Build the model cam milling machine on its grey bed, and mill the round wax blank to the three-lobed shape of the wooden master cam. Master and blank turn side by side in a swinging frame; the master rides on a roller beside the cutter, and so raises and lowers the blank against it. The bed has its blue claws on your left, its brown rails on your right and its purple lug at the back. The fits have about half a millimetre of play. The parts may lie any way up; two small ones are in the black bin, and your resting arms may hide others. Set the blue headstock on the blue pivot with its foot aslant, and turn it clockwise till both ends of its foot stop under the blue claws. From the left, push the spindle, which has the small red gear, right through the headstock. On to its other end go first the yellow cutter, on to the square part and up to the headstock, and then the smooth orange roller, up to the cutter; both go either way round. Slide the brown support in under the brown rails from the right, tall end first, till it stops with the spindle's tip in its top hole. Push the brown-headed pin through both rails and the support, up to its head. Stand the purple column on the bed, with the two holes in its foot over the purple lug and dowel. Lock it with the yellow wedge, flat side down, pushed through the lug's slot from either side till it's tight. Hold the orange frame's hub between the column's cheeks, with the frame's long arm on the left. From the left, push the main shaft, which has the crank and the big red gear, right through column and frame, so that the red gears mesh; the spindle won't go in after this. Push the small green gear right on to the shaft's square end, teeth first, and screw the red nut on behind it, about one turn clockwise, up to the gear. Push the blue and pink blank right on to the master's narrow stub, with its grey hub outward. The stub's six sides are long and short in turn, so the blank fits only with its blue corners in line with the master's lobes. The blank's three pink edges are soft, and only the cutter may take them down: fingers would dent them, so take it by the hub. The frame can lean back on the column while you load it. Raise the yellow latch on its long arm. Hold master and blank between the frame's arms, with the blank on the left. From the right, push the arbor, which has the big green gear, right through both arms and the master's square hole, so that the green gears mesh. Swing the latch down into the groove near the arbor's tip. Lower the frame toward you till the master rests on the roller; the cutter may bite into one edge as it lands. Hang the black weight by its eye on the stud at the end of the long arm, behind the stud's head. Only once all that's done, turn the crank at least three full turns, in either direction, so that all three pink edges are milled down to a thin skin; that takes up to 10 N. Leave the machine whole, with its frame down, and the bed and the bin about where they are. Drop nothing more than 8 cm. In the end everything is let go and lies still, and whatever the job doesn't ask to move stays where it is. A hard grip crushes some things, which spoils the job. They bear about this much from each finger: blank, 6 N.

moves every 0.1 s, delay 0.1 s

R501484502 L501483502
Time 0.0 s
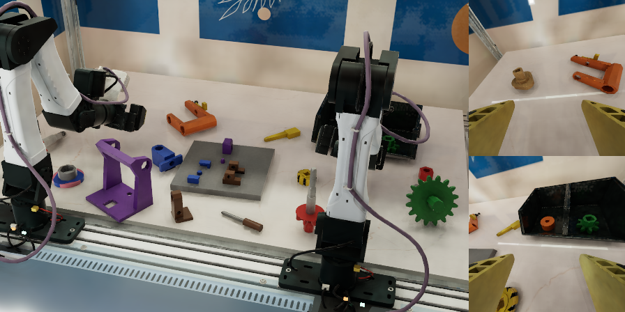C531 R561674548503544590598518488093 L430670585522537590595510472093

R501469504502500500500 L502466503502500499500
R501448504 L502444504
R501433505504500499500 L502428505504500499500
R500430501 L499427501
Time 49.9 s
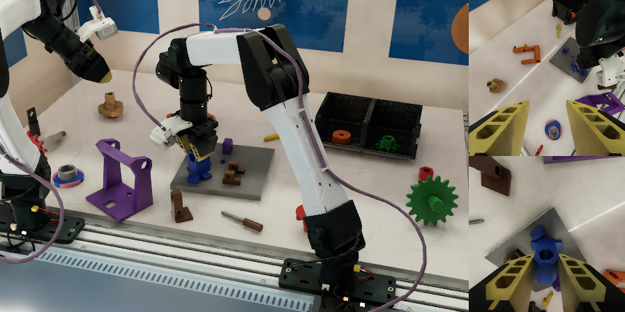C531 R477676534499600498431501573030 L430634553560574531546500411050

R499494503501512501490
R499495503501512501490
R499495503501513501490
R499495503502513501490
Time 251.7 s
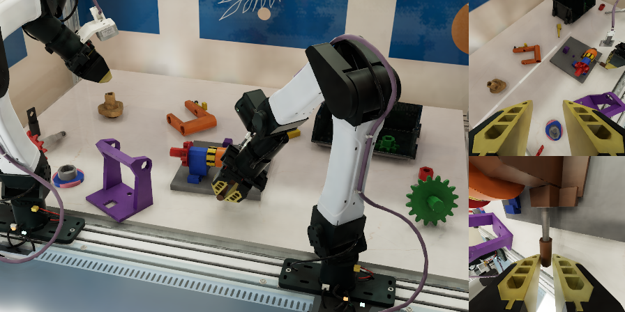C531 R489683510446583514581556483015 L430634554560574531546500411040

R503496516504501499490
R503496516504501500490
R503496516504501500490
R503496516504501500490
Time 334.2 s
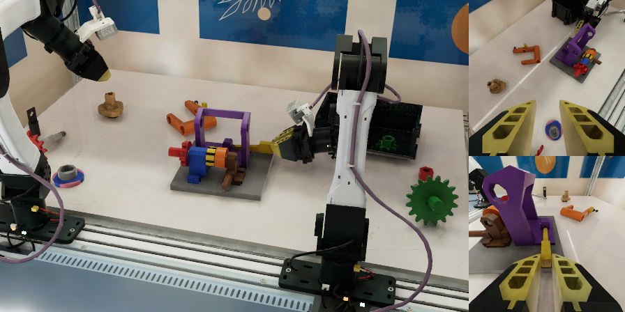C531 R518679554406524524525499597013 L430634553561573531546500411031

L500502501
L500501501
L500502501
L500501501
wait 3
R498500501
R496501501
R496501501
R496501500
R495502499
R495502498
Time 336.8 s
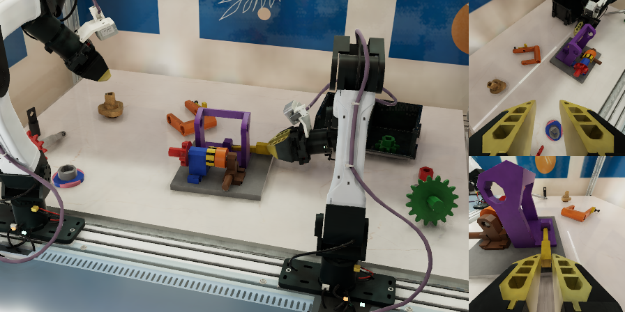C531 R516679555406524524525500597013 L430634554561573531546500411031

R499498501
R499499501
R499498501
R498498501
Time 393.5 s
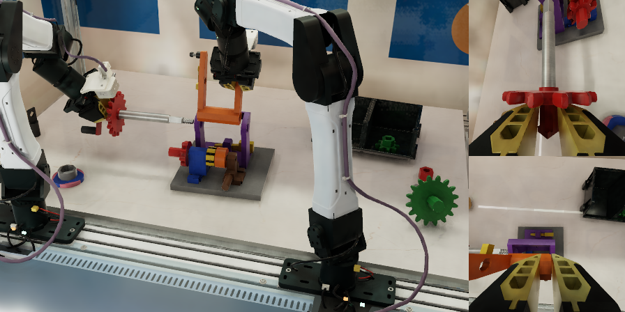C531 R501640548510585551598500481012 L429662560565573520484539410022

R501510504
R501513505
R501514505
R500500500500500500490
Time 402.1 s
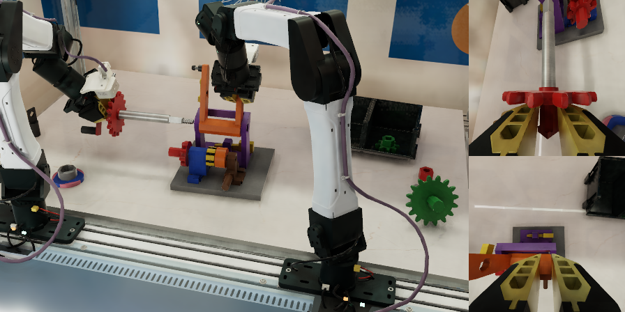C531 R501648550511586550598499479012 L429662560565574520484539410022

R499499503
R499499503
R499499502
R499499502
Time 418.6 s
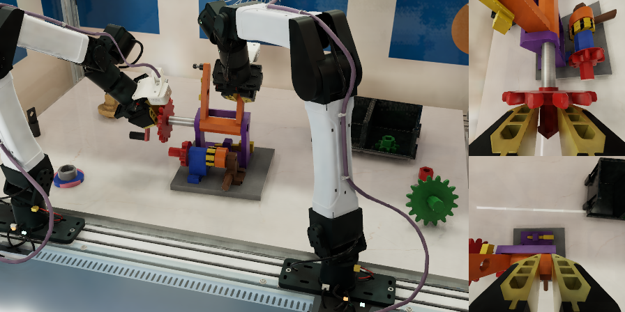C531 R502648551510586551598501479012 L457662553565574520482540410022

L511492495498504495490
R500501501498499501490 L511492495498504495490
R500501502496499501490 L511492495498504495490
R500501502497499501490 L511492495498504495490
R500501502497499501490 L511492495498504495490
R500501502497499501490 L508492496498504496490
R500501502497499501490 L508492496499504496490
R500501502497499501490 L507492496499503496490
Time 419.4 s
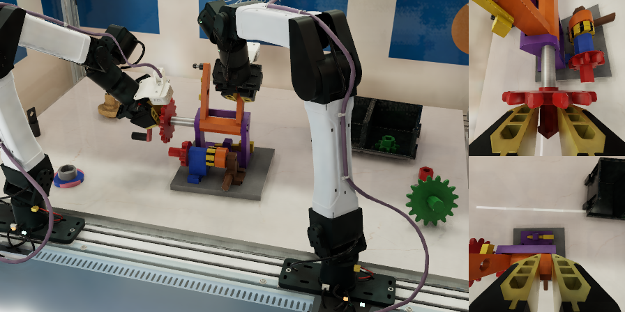C531 R502648551510586550598501479012 L459662553565573519482539410022

R499501502497499501490 L506492496500503496490
R498501502 L505493497500503496490
R499501501 L504493497500503497490
R499501501 L504493497500503497490
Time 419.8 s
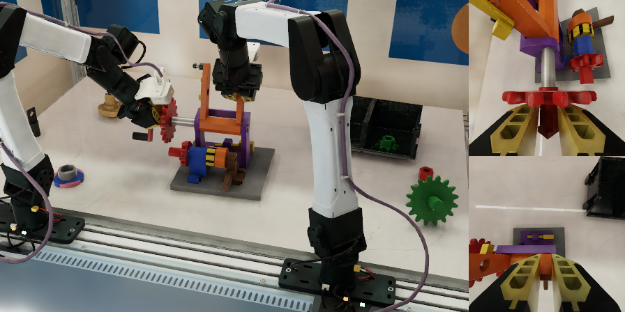C531 R502648551510586549598500479012 L459662553566573518482539410022

R499501501 L504493498500503497490
R499501501499499500522 L503493498500502497490
R500500500500500500522 L503494498501502497490
R502500499500500499518 L503494498501502497490
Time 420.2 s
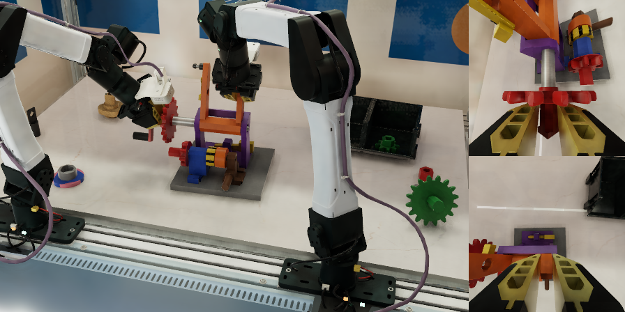C531 R500648552508586550598503479023 L459662553566573517482539410022

R508500495498500496500 L502494498501502498490
R509501494497499495500 L502494498501502498490
R509501494497499495500 L502494498
R509501494497499495500 L502494498
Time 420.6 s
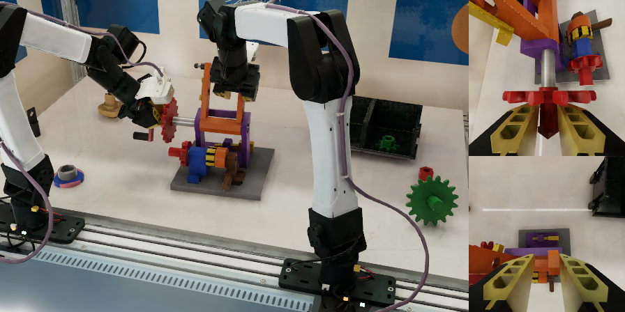C531 R499648553507586551597506478033 L460662552567573517481538410022

R509501494497498495500 L502494498
R508501494497498495500 L502495498
R508501493498498495500 L502495498
R507501493498498495500 L502495498
R507500494498499496500 L502495498
R507500495498500496500 L502495498
R506499496499500497500 L502496498
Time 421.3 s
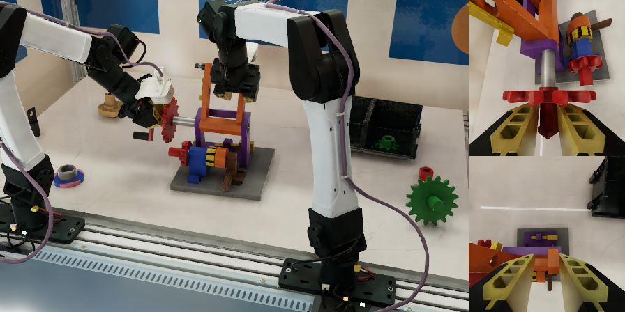C531 R500648552507587550598504479033 L460662552567573517481539410022

R504498498 L502496498
R503498500 L502496498
R502497500 L501496499
R502497500 L502496499
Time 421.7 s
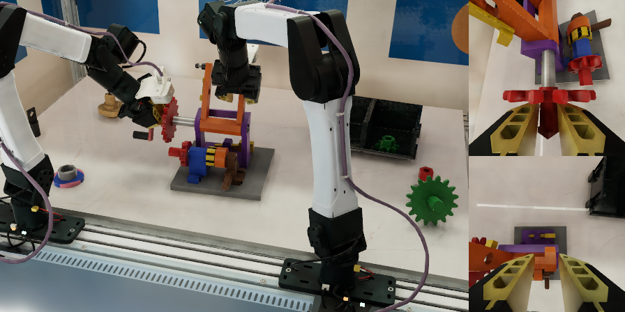C531 R501649551509587548598501480033 L460661552567572517481539410022

R501498500 L502497499
R501498500 L502497499
R501498500 L502497499
L502497499
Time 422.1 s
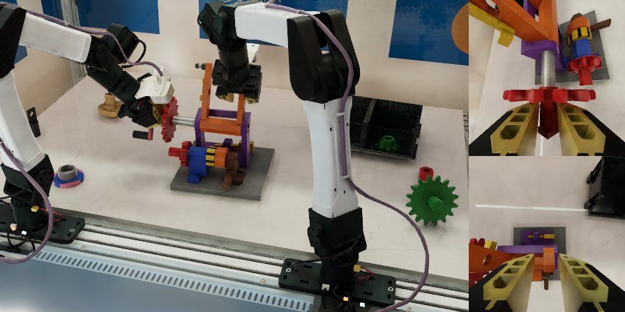C531 R501649551510587549598501479033 L460661552567572517481539410022

L502498499
L502498499
L502498499
L502498499
L502498499
L502498499
L502498499
L502498499
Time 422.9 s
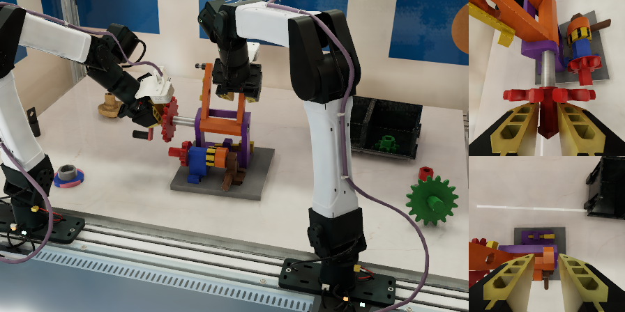C531 R501648551510587549598501479033 L460661552567572517481539410022

L502498499
L502498499
L502498499
L504499499499500499490
L507500498500499500490
L510501498500498501490
L512501498
L500500500500500500490
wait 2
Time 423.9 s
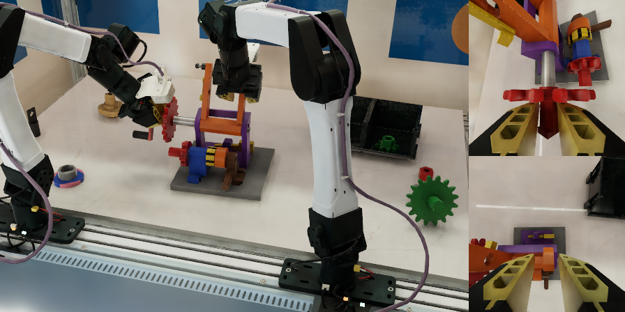C531 R501648551510587549598501479033 L460661552566573518482539410022

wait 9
L503499499500501499490
L506499499500501497490
L509498498499502496490
L512498498499503495490
L513498497499503494490
L515498497499503494490
L518498496499503495490
L520497496499503494490
L523497496499503494490
L500500500500500500490
hold
hold
hold
hold
L500500499
hold
hold
hold
hold
hold
hold
L503499499500501498490
L506498498500502497490
L509498497500503495490
L511497497499504493490
L514496496499505492490
L516495496499506491490
L519495495499506491490
L522495494499506491490
L523495494500505491490
L526495494500506491490
L529495493500506491490
L530495493500505491490
L533494493500505491490
L500500500500500500490
L500500500
hold
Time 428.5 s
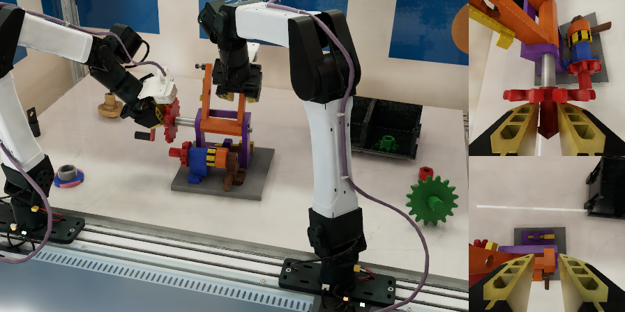C531 R501648551509586549598501479033 L461661551566573518482538409022

hold
hold
L500500500
L500500500500500500490
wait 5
L499502501500501498490
L498505502500501497490
L497506502500501496490
L496505502500501496490
L495505502500501497490
L496505501500501497490
L498505501
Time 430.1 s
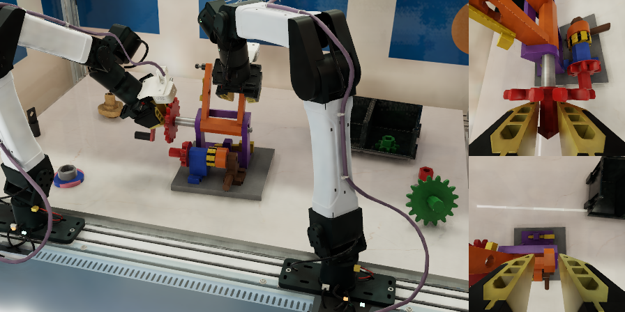C531 R501648551509586549598501479033 L461661551567572517482538409022

L498505501
L498505501
L498505502
L499505502
L499505502
L499505501
L499505502
L499505502
L499505502
L499505501
L499505501
L499505502
L499505502
L499505502
L502503500500501497490
L504502499500502496490
L506500499500503495490
L509498498500504494490
L511497497500505493490
L512496496500505492490
L512496496500505492490
L512496496500505493490
L513496496500505493490
L513496496500505492490
L514496496500505492490
L514496496500505492490
L515496496500505492490
L515496496500505492490
L516496496500505492490
L516496496500505492490
L518496495500505492490
L520496495500505492490
L523496494500505492490
L525496494500505492490
L526496494500505492490
L500500500500500500490
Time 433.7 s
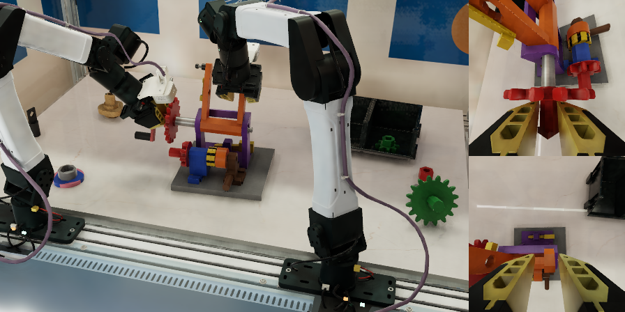C531 R501648551509586549598501479033 L461661551567572517483538409022

hold
hold
hold
hold
L500500500
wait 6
L499502501500501498490
L498505502499501497490
L498505502499502496490
L497504504499502496490
L496503504499502496490
L498503503500502497490
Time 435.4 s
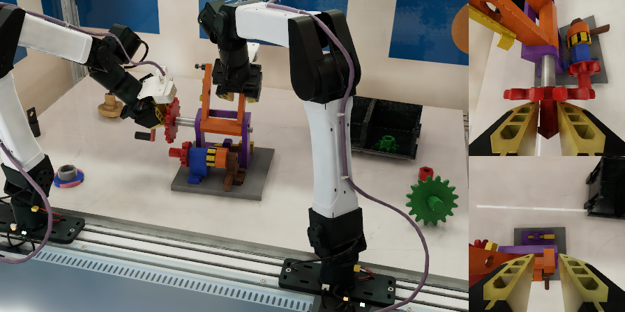C531 R501648551509586549598501479033 L461661551568572517483538409022

L499503503500501497490
L499503503
L500503503
L500503503
L500503503
L500503504
L500503504
L500503504
L500503504
L500503504
L500503504
L500503504
L500503504
L500503504
L500503504
L503502503500502496490
L505500501500502495490
L507498500500503494490
L510497499500504493490
L512495498500505492490
L512495499500505492490
L513495498500505492490
L513495498500505492490
L513495498500505492490
L514495498500505492490
L514495498500505492490
L515495498500505492490
L515495498500505492490
L515495498500505492490
L517495498500505492490
L519495497500505492490
L522495497500505492490
L525495496500505492490
L526494496500505492490
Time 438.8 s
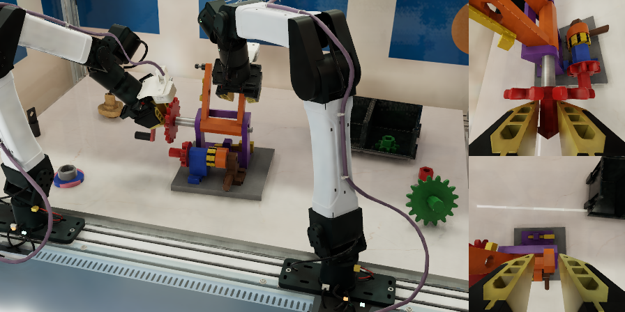C531 R501648551509586549598501479033 L461661551568572516483537409022

L500500500500500500490
hold
hold
hold
hold
hold
L500500500
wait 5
L499503501500501498490
L498505502500501496490
L498506503500501496490
L496504502500501496490
L495502501500502496490
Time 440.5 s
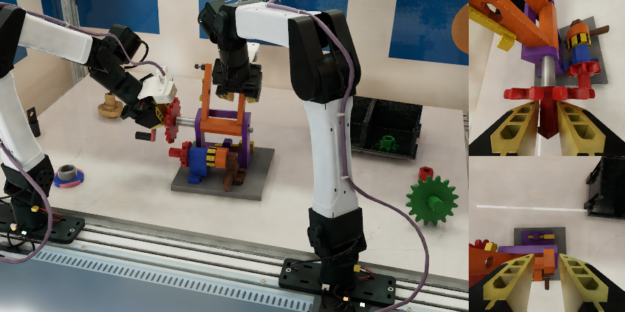C531 R501648551509586549598501479033 L461661551568572516482538409022

L497502500499502496490
L498502500499502497490
L498502500499501497490
L499502500500501497490
L499502500500501497490
L499502500499501497490
L499502501499501497490
L499502501499501497490
L499502501500501497490
L499502501499501497490
L499502501500501497490
L499502501500501497490
L499502501500501497490
L499502501499501497490
L499502501499501497490
L499502501500501497490
L502501500500502496490
L504499498500503495490
L506497497500504494490
L509496496500504493490
L511494495500505491490
L511494495500505491490
L511494495500505491490
L512494495500505492490
L512494495500505492490
L513494495500505491490
L513494495500505491490
L514494495500505491490
L515494495500505492490
L517494494500505491490
L520494494500505491490
L523494493500505491490
L524494493500505491490
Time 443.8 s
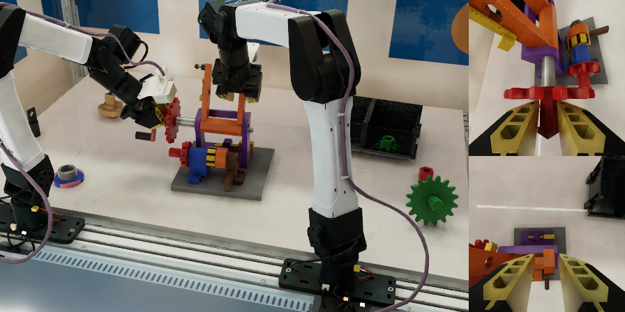C531 R501648551509586549598501479033 L462661551568571516483537409022

L500500500500500500490
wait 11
L499502501500501498490
L498504503500501497490
L498505503500501496490
L496505503500501496490
L495505503500502496490
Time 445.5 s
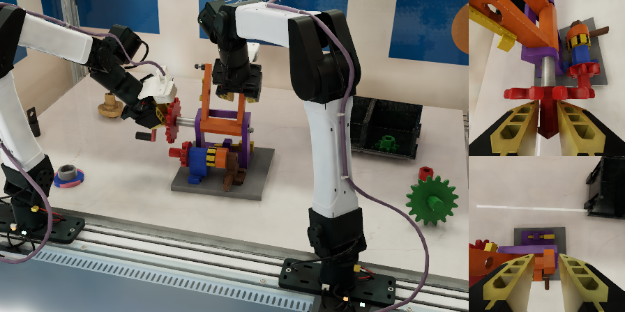C531 R501648551509586549598501479033 L462661551568571516483537409022

L497505502500502497490
L498505501499501497490
L499505501499501497490
L499505501499501497490
L499505501499501497490
L500505501499501497490
L500505501499501497490
L500505501499501497490
L500505502499501497490
L500505502499501497490
L500505502499501497490
L500505502499501497490
L500505502499501497490
L500505502499501497490
L500505502500501497490
L500505502499501497490
L502504501499502496490
L504502500500503495490
L507500499500503494490
L509499498500504493490
L511497497500505492490
L511497497500505492490
L512497497500505492490
L512497497500505492490
L513497497500505492490
L513497497500505492490
L513497497500505492490
L514497496500505492490
L516497496500505492490
L518497496500505492490
L520497495500505492490
L523496495500505491490
L524496495500505491490
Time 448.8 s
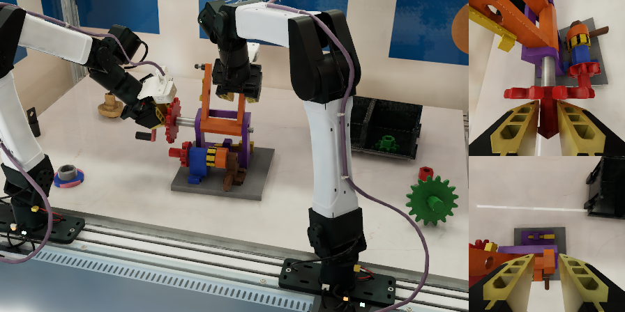C531 R501648551509586549598501479033 L462661551569571516483538409022

L500500500500500500490
hold
hold
hold
hold
L500500500
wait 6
L499503501500501498490
L498505502500501496490
L498506502500501496490
L496503503500501496490
L495501503500501496490
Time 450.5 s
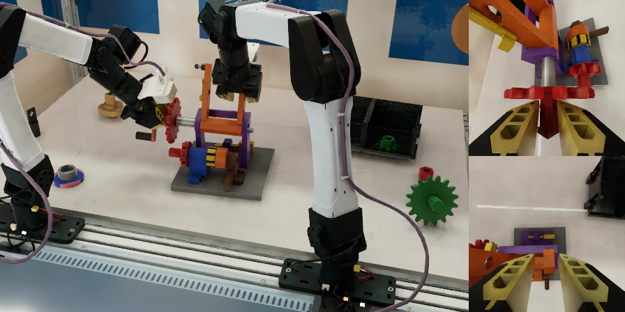C531 R501648551509586549598501479033 L462661551569571516483538409022

L497501502499502496490
L498501502499502496490
L498501502499501496490
L499501502500501497490
L499501502500501497490
L500501502500501497490
L500501502500501497490
L500501502499501497490
L499501503500501497490
L499501503500501497490
L499501503500501497490
L499501503500501497490
L499501502500501497490
L500501503500501497490
L499501503499501497490
L499501503500501497490
L502500501500502495490
L505498500500503494490
L506497499500503493490
L509495499500504492490
L511493498500505491490
L511493498500505491490
L511493498500505491490
L512493498500505491490
L512493497500505491490
L513493497500505491490
L515493497500505491490
L517493497500505491490
L519493496500505491490
L522493496500505491490
L523493496500505491490
L500500500500500500490
hold
hold
hold
hold
L500500500
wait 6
L499503501500500498490
L498505502500501496490
L497506502500501496490
L496505501500501496490
L494504499500501496490
L496504498499501496490
L497504498499501496490
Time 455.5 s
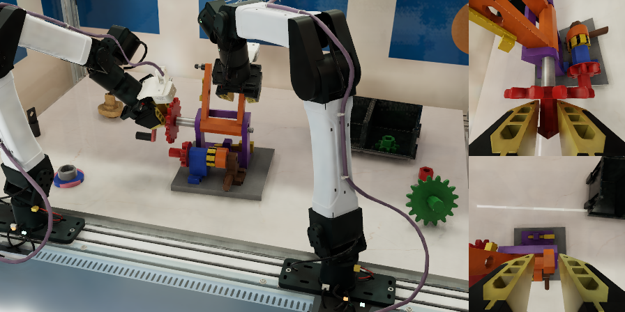C531 R501648551509587549598501479033 L461661551570570516482538409022

L498503498499501497490
L498503498499500497490
L499503498499500497490
L499503498499500497490
L499503498499500497490
L500503498499500497490
L500503498499500497490
L500503498499500497490
L500503498499500497490
L500503498499500497490
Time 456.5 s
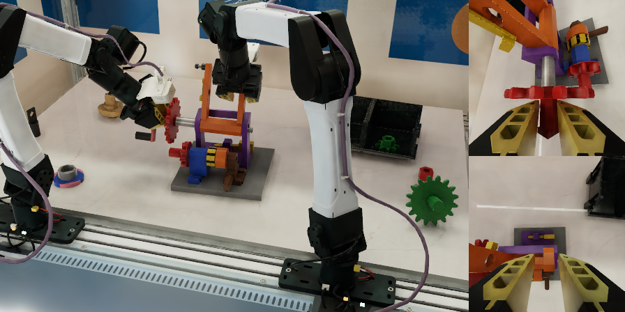C531 R501648551509587549598501479033 L461661551570570516482539410022

L500503498499500497490
L500503498
L500502498
L500502498
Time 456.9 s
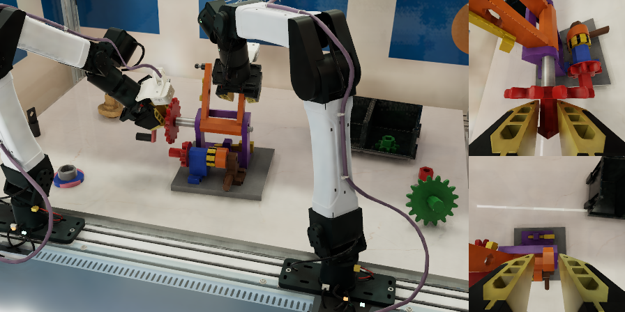C531 R501648551509587549598501479033 L461661551571568517483540410022

L500502498
L500502498
L502500497498502499490
L505498496498503498490
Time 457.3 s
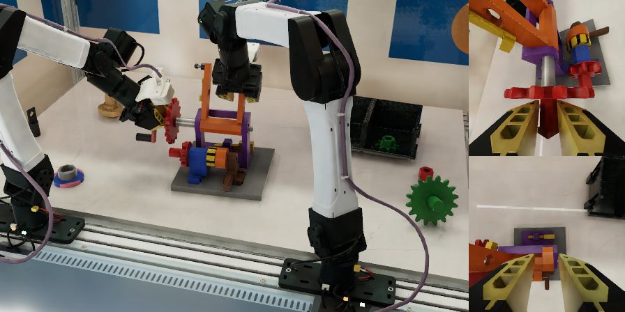C531 R501648551509587549598501479033 L461662551572568517483540410022

L507496495498504496490
L509494494498505495490
L511494493498505495490
L511494493498505495490
L512494493498505495490
L512494493498505495490
L512494493498505495490
L513494493498505495490
L513493493498505495490
L515493493499505495490
L517493493499506495490
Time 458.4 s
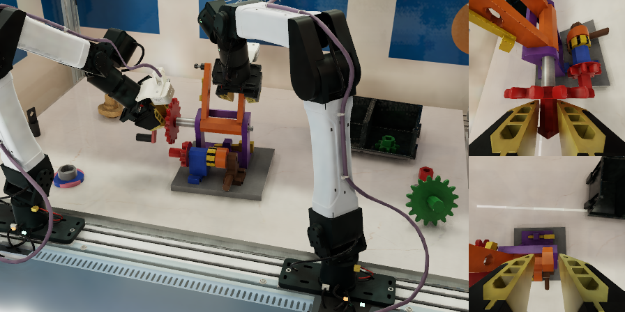C531 R501648551509587549598501479033 L462662551572568517484539409022

L519493493499506495490
L521493493500506495490
L521493493500506495490
L522493493500506494490
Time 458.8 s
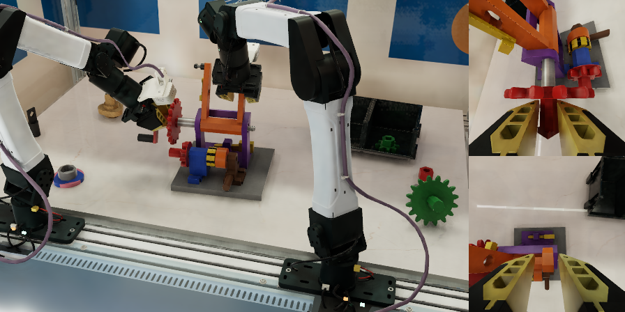C531 R501648551509587549598501479033 L463661551571568517485539409022

L523493493499506494490
L523493492499507494490
L524492492500507494490
L524492492500507495490
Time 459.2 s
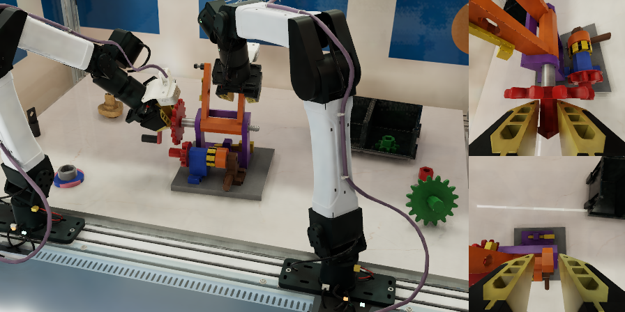C531 R501648551509587549598501479033 L465662550572568517485539409022

L524492492500507495490
L525492492499506495490
L525492492499506495490
L523492493499506495490
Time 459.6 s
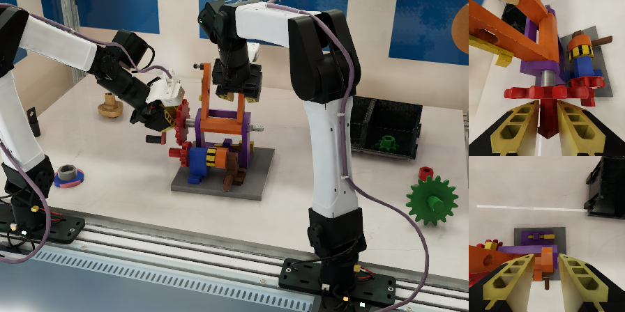C531 R501648551509587549598501479033 L468662550572567518485540409022

L522491493499507496490
L522491493499507496490
L522491493499506496490
L522491493500506496490
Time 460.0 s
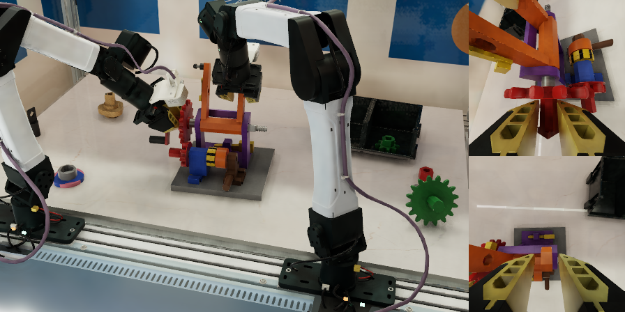C531 R501648551509587549598501479033 L469662549572567517485539409022

L520491493500506496490
L519491493500506496490
L521489492500507495490
L523487491500508494490
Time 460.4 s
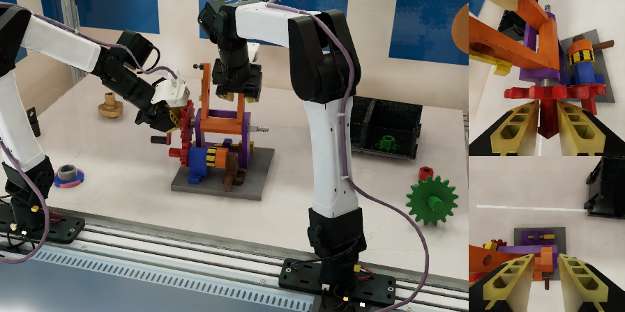C531 R501648551509587549598501479033 L470662549572567518485540410022

L523487491500509493490
L525485490500510492490
L527483489500511491490
L528482489500511491490
L527482489500511491490
L527482489500511491490
L525484490500510492490
L523486491499509493490
L521488492499508494490
L519490493499507495490
L517492494499506496490
L515494495499505497490
L513496496498504498490
L511498497498503499490
L510499497498503500490
L510498497498503500490
L510499497498503500490
L510498497498503500490
L510498497498503500490
L510498497498503500490
L510498497498503500490
L510498497498503500490
L510499497498503500490
L508499498499503500490
L505500500501502500490
L502500501
L502500501
L503500500503502500490
L503500500505502499490
L503500500505502499490
L504499500505502499490
L504499500504502499490
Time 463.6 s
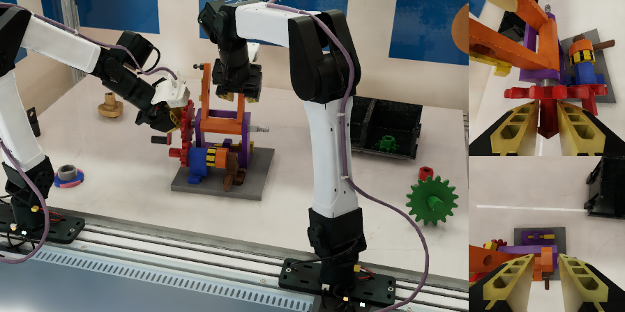C531 R501648551509587549598501479033 L470662549572566518485541410022

L504499500504502499490
L504499500502502500490
L504499500500502500490
L504499500498502500490
L504499500496502501490
L504498500495502501490
L504498500493502502490
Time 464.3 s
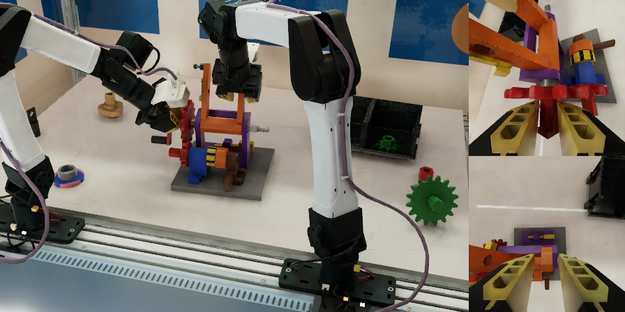C531 R501648551509587549598501479033 L470662549573566518485541410022

L504499500492502502490
L504499499491502501490
L503499500492502501490
L503499500492502501490
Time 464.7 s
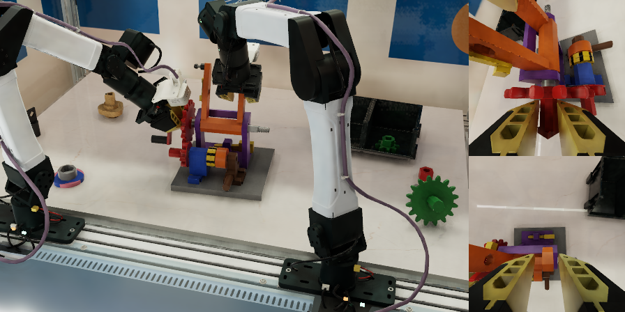C531 R501648551509587549598501479033 L470662549572568516484538409022

L503499500493502500490
L503499500495502500490
L503499500497502500490
L503499500498502499490
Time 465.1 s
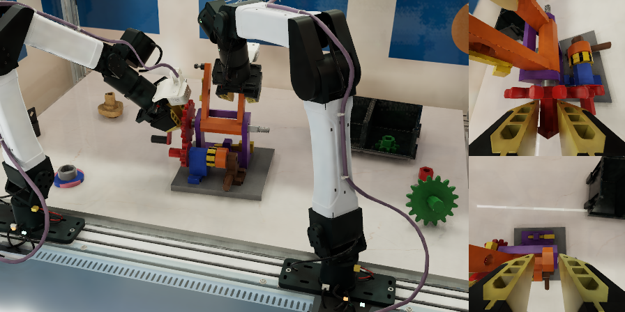C531 R501648551509587549598501479033 L470661549571569515484536408022

L503499500501502499490
L503499499503502498490
L503499500503502498490
L503499500503501498490
L503499499503501498490
L503499499503502498490
L503499500503502498490
L503499500503501498490
